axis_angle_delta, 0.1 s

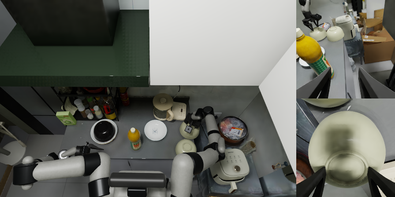R 474 -328 95, -1 -1 -100, 49 87 -1, 59. L 206 243 280, 0 -96 -29, -98 6 -20, 39. Camera -108 -43 1290, 56 2 -83, 1 -100 -2

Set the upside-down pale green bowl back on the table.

right position: 0.0 0.2 -0.8; rotation: 0.99 -0.04 0.10 0.4; gripper: 5.6
left position: 0.0 0.0 0.0; rotation: -0.67 0.42 -0.61 0.1; gripper: 4.1
